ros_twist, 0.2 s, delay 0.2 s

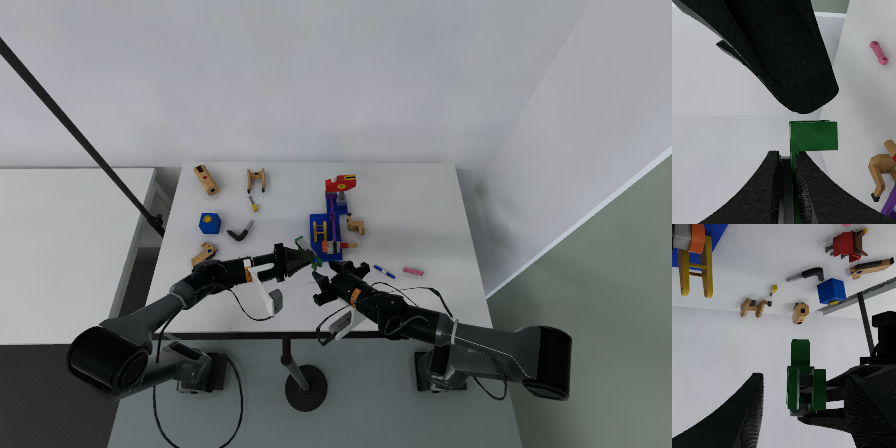R 186 -20 229, 62 59 -52, -61 78 15, 48. L 217 20 236, 31 -94 -14, -11 11 -99, 12. Camera -120 -36 980, 50 -1 -87, 0 -100 1

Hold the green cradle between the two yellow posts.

right_twist: {linear: {x: 0.019, y: 0.020, z: -0.015}, angular: {x: 0.00, y: 0.00, z: 0.00}}
right_gripper: {position: 0.048}
left_twist: {linear: {x: 0.000, y: 0.000, z: 0.000}, angular: {x: 0.00, y: 0.00, z: 0.00}}
left_gripper: {position: 0.000}
